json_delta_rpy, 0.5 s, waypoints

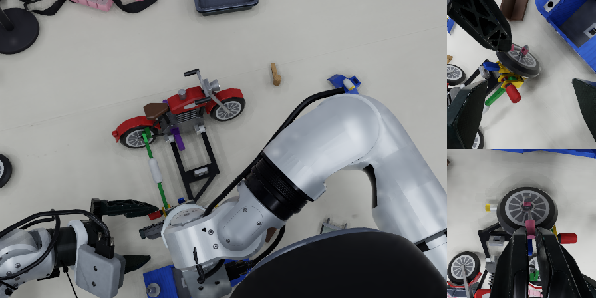R 200 70 74, 30 1 -95, -9 100 -1, 7. L 200 130 69, -2 -83 -55, -70 40 -59, 74. Camera 76 54 684, 33 -10 -94, -28 -96 0

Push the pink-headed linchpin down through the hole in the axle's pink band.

{"right": {"position": {"x": -0.7, "y": -2.2, "z": -5.0}, "rotation": {"roll": 0.0, "pitch": 0.0, "yaw": 1.1}, "grip": 0.00}, "left": {"position": {"x": 0.2, "y": -0.2, "z": 0.3}}}
